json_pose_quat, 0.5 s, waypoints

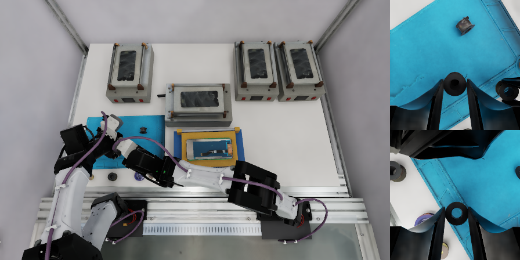R 183 245 49, 38 68 -62, 88 -48 2, 30. L 244 310 79, 61 -38 -69, -51 -86 2, 29. Camera 20 24 844, 34 0 -94, 0 -100 0
{"right": {"position": [0.183, 0.245, 0.049], "rotation": [0.215, -0.772, -0.465, -0.377], "gripper": 0.030}, "left": {"position": [0.244, 0.310, 0.079], "rotation": [0.112, 0.887, -0.241, 0.377], "gripper": 0.029}}

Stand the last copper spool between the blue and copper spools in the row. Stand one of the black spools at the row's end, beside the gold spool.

{"right": {"position": [0.153, 0.279, 0.077], "rotation": [0.292, -0.686, -0.559, -0.362], "gripper": 0.000}, "left": {"position": [0.199, 0.378, 0.070], "rotation": [0.007, 0.924, -0.028, 0.382], "gripper": 0.000}}
